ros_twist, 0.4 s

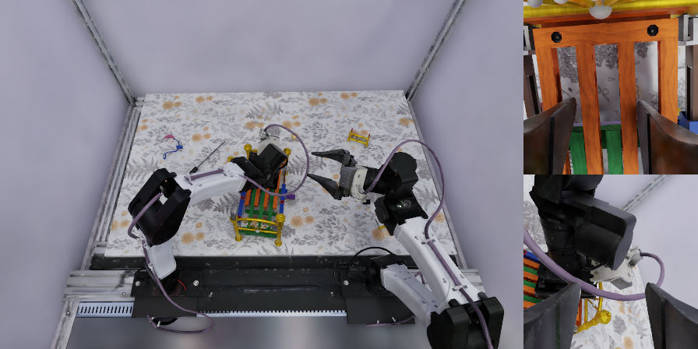R 228 -108 301, 23 97 3, 70 -19 69, 53. L 325 20 70, 63 -12 -76, -21 -98 -3, 50. Camera -180 10 949, 51 2 -86, 0 -100 -2

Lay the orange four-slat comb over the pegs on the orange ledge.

right_twist: {linear: {x: 0.000, y: 0.000, z: 0.000}, angular: {x: 0.00, y: 0.00, z: 0.00}}
right_gripper: {position: 0.053}
left_twist: {linear: {x: 0.086, y: 0.244, z: 0.031}, angular: {x: 0.01, y: 0.15, z: -0.51}}
left_gripper: {position: 0.039}
